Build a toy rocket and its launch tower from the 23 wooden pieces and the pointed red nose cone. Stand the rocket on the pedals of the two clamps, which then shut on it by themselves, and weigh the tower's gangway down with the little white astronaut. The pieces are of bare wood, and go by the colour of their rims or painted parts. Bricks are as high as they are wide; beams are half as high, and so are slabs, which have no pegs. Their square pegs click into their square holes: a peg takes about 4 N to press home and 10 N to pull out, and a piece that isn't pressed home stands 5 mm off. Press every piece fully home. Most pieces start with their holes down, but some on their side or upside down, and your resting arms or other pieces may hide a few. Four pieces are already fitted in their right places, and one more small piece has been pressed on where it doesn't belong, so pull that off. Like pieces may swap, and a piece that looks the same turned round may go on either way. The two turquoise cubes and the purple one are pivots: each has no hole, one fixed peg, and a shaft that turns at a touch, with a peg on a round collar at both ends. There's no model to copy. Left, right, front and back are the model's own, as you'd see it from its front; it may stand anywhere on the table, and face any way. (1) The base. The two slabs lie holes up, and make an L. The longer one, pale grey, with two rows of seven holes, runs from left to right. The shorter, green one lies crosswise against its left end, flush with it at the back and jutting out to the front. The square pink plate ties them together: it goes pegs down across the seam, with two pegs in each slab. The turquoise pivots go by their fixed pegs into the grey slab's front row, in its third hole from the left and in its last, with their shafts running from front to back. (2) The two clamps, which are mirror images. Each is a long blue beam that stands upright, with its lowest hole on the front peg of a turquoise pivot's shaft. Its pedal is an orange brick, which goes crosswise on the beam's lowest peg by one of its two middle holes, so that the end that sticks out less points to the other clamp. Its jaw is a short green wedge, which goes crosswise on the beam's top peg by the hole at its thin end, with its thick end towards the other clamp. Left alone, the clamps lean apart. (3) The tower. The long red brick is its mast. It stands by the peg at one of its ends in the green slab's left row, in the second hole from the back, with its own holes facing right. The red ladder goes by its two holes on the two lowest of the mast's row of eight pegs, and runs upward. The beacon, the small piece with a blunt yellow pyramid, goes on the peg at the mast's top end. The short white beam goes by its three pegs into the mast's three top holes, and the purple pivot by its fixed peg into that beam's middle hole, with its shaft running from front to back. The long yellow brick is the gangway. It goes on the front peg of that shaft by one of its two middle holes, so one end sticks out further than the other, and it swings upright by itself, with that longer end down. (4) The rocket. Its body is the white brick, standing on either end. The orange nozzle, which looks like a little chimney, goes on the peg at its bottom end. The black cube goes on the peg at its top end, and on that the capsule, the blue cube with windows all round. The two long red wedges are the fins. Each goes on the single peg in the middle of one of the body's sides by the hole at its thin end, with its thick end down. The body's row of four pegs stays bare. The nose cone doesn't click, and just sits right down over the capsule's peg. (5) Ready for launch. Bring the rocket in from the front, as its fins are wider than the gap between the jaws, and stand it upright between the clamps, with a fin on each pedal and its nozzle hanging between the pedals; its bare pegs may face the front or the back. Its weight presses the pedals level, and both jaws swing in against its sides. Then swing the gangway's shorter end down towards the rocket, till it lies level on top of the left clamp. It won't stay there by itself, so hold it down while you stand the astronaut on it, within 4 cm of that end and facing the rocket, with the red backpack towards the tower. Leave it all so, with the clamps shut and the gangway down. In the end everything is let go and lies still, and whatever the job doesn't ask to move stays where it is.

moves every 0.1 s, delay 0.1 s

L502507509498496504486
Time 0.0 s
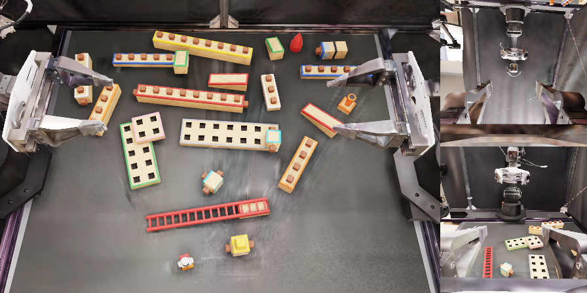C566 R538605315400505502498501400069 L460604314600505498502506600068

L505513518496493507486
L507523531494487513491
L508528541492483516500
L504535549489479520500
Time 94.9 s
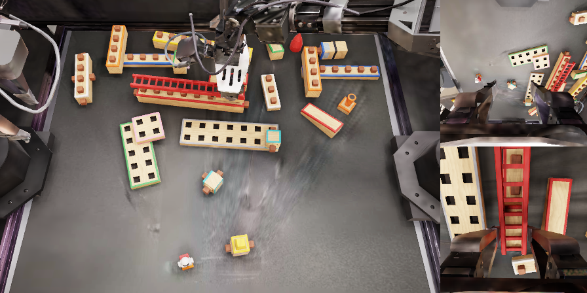C566 R505666359495600498490497400031 L429612312531595500501500600050

R501505499
R501505500
R501505500
R501507500
R501506499
R500500500
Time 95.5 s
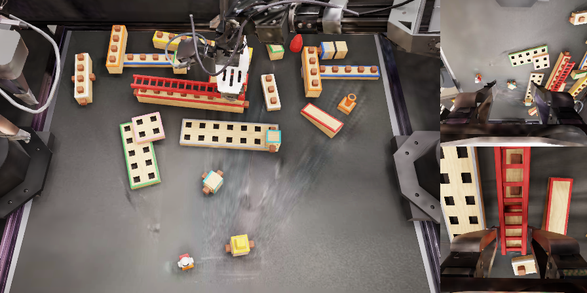C566 R505667359495600497490497401031 L429612312531595500501500600050

R500500500
hold
hold
hold
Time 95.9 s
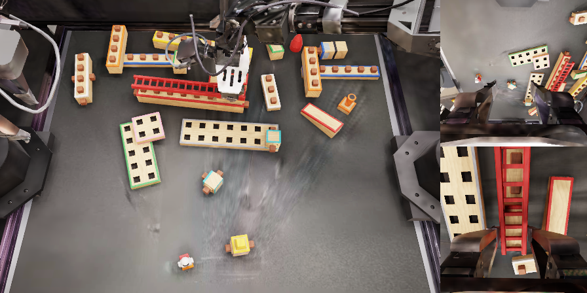C566 R506667359496600497490497401031 L429612312531595500501500600050

R499497501
R499494500
R497490500501500501490
R496487500501499502490
R496489500
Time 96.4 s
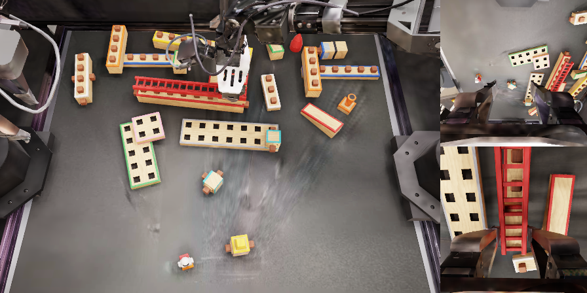C566 R506667359497600497491496401031 L429612312531595500501500600050

R496489500
R495491500
R496492501
R495493500
R496496500
R497496500
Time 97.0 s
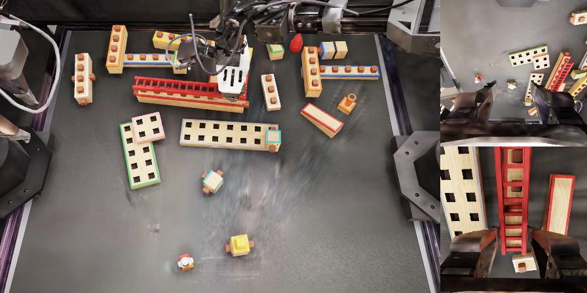C566 R506667359497600497491496400031 L429612312531595500501500600050

R497495500
R497495498
R498496499
R498495499
R498495499
R498496500
R499496500
R499496500
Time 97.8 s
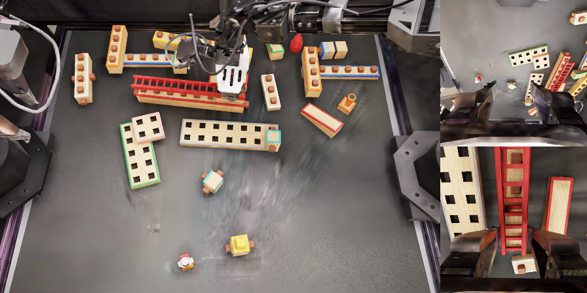C566 R505667359496600497491497400031 L429612312531595500501500600050

R499497499
hold
hold
hold
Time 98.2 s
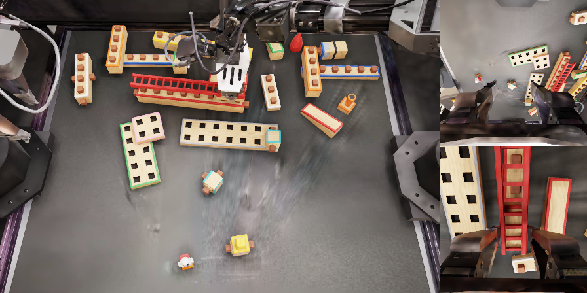C566 R505666359495600497491497400031 L429612312531595500501500600050

hold
R501500500
R502502500
R503503501
R503505500
R503504500
R503505500
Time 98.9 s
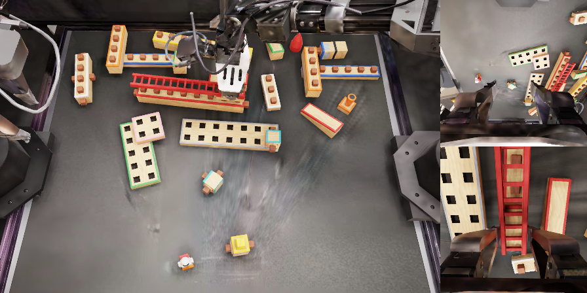C566 R505666359494600498491497400031 L429612312531595500501500600050

R503505501
R502504500
R503505500
R503504500
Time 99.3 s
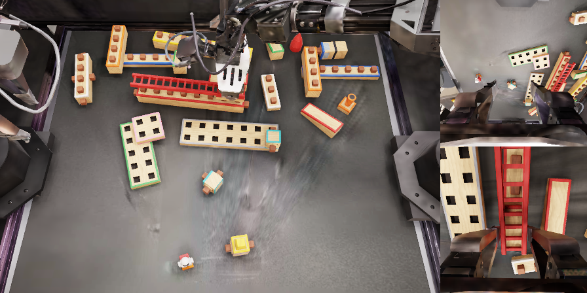C566 R505666359494600498491497400031 L429612312531595500501500600050

R502505500
R502504500
R502505500
R502505501
R502505500
R502505500
R503506500
R502505500
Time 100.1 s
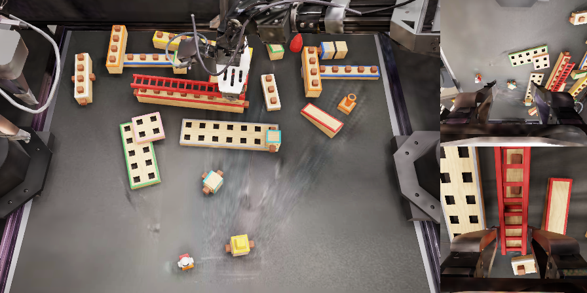C566 R505667359494600498491497400031 L429612312531595500501500600050

R502505500
R501505501
R501504500
R501505500
R501507500
R501506500
R501507500
R500500500
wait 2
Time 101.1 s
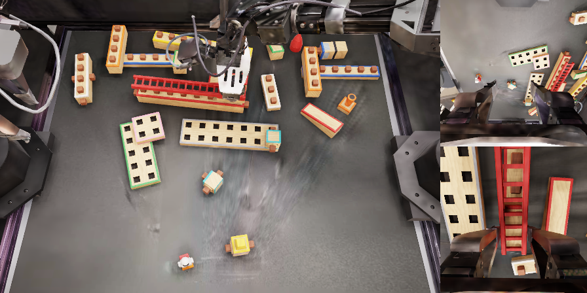C566 R506667359494600498491497400031 L429612312531595500501500600050

hold
R498500502
R498496502
R498493502
R498491501501500502490
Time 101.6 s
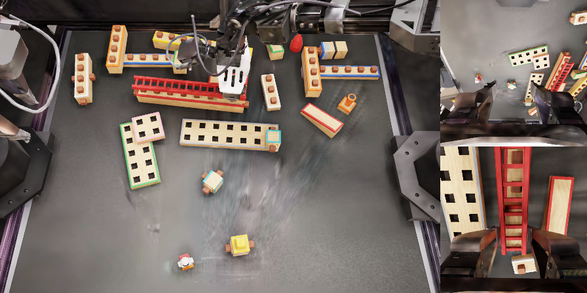C566 R506667359495600497492497400031 L429612312531595500501500600050

R497490501501499504490
R497491501501499503490
R499491501
R499493501
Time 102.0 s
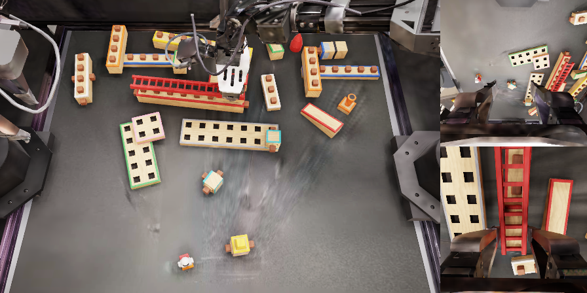C566 R505666359494600497492497400031 L429612312531595500501500600050

R500495501
R499496501
R500497500
R500496501
R501496500
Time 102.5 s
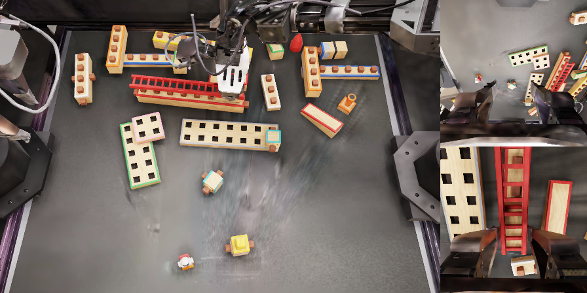C566 R505666359493600498493497400031 L429612312531595500501500600050

R501496500
R501496500
R501496500
R501496500
R500496500
R500497500
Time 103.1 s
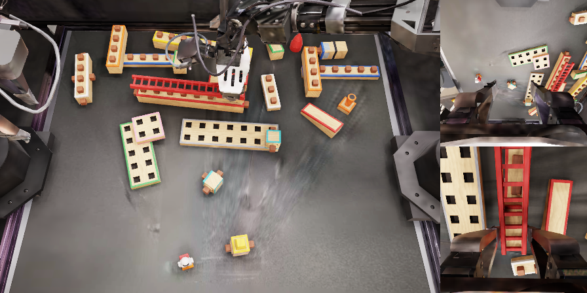C566 R505666359493600498493497400031 L429612312531595500501500600050

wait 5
R499500499
R498501498
R498501498
R499501498
R499502498
R500503499
R498503498
R499504498
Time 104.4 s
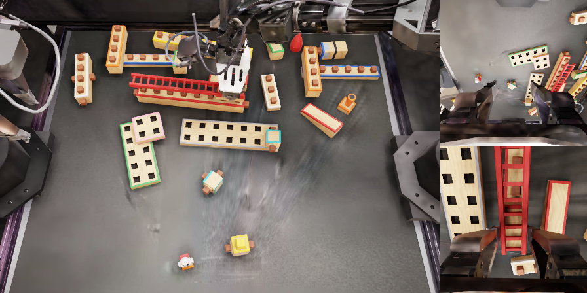C566 R505666359492600498493498400031 L429612312531595500501500600050

R501504499
R501505498
R501506498
R501505498
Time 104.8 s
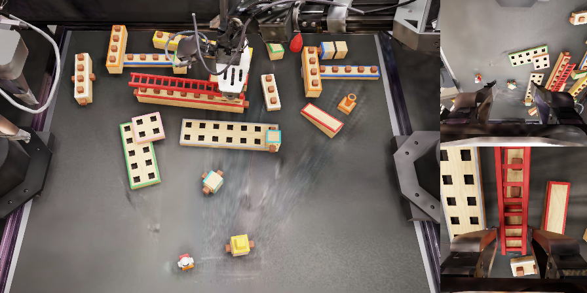C566 R505666359492600498493498400031 L429612312531595500501500600050

R501505498
R501507498
R501507498
R501506498
R501507497
R501507497
R501508498
R501507498
R501507497
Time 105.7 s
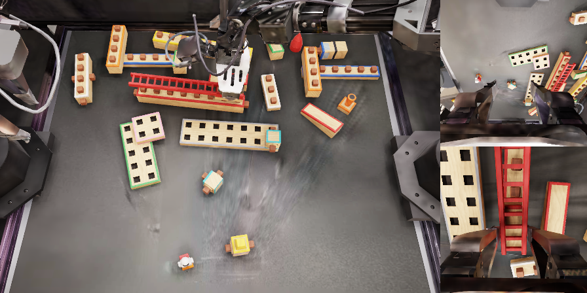C566 R505666359491600499492498400031 L429612312531595500501500600050

R501508498
R501509498
R501509497
R501508498
R501508497
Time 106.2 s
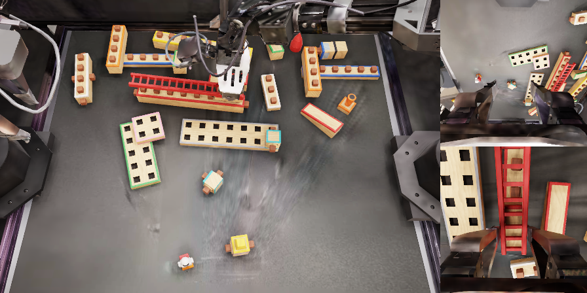C566 R505667359491600499492498400031 L429612312531595500501500600050

R501508497
R501508498
R500500500500500500490
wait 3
R500497499
R500494500
R501491498499502495490
R502488498499505491490
R500490500500504493490
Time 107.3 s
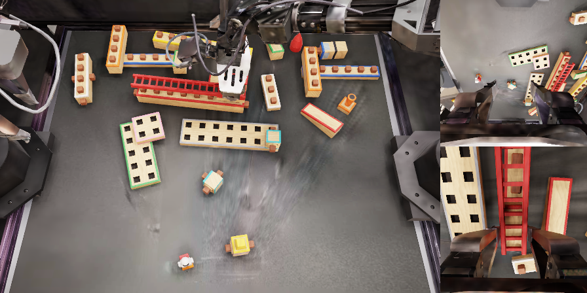C566 R506666359495600498490497401031 L429612312531595500501500600050

R498494500
R496497501
R496499502
R496500502
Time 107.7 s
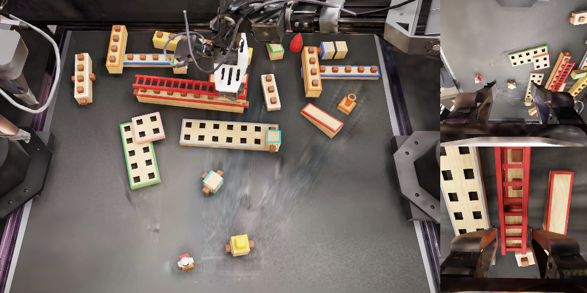C566 R506665358500600497488497401031 L429612312531595500501500600050

R497502501
R497501501
R498500501
hold
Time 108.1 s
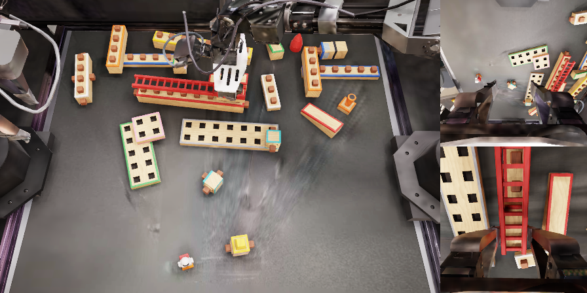C566 R506665358500600497488497401031 L429612312531595500501500600050

hold
hold
hold
hold
R498499500
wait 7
R502501499
R504501498
R504501498
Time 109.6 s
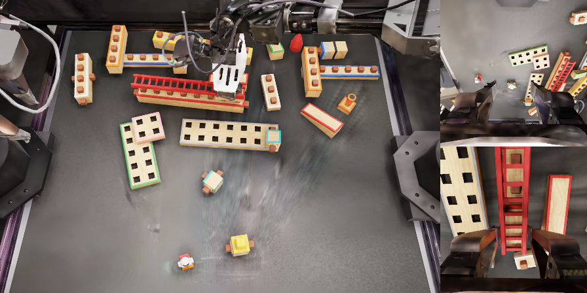C566 R505665359500600498488498401031 L429612312531595500501500600050

R505501498
R504500499
R504500499
R503501499
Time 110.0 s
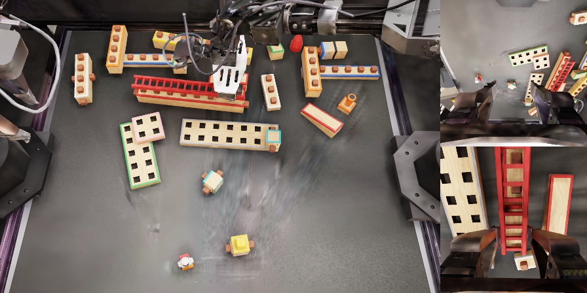C566 R505666358500600498488498401031 L429612312531595500501500600050

R503502499
R503501499
R504502499
R504503499
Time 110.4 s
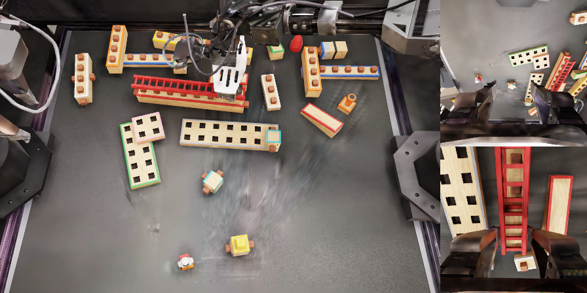C566 R505666359499600498488498401031 L429612312531595500501500600050

R504503498
R505503498
R503501499
R502501500
hold
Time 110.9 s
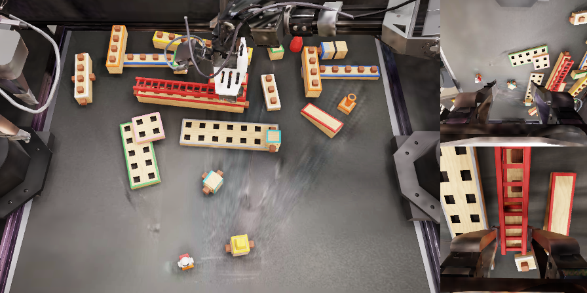C566 R506667358500600498488498401031 L429612312531595500501500600050

R501501500
hold
R500500500
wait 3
R500496501
R500493501
R499490503
R498487505
R496488505
R496490505
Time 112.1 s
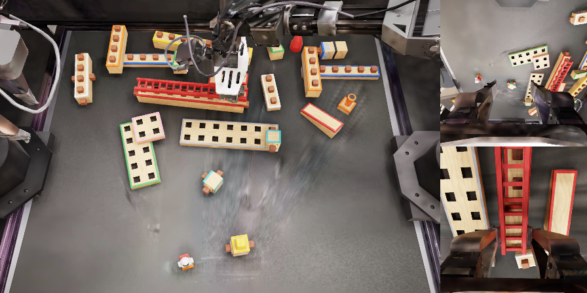C566 R507666358502600497488497401031 L429612312531595500501500600050

R497494505
R497495505
R496496504
R497498505
R497498504
R498497504
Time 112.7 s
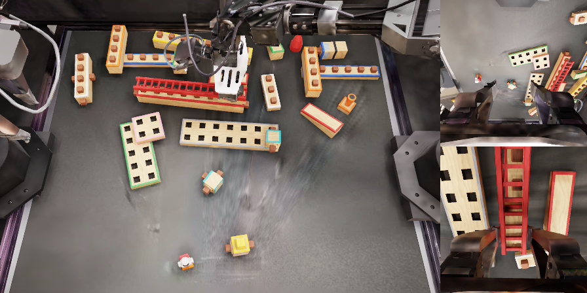C566 R506666358501600497488497401031 L429612312531595500501500600050

R498497504
R498497504
R499498504
R498497504
R498497504
R499498503
R500499503
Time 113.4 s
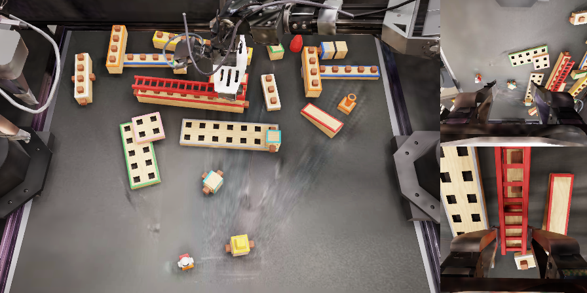C566 R506666358500600498488498401031 L429612312531595500501500600050

R501500502
hold
hold
hold
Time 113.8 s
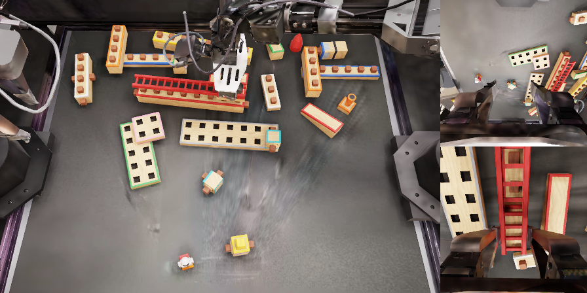C566 R506666359500600498488498401031 L429612312531595500501500600050

R499501502
R497501503
R498502503
R499504502
R501507500
R501508499
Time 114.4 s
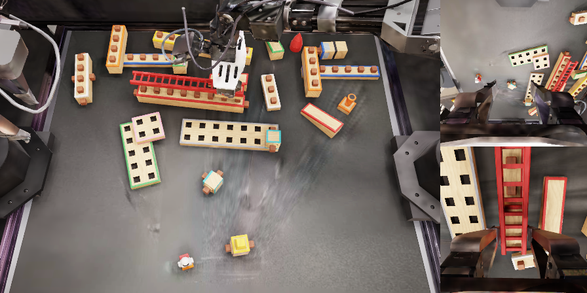C566 R505665360499600498488498401031 L429612312531595500501500600050

R501508499
R502509499
R501508499
R502508499
R502508499
R502508499
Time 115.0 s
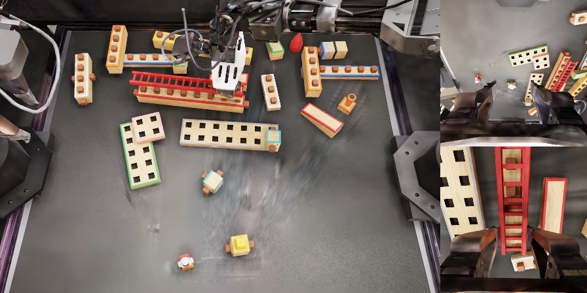C566 R504665360499600498488498401031 L429612312531595500501500600050

R503507500
R502506499
R503506499
R503506499
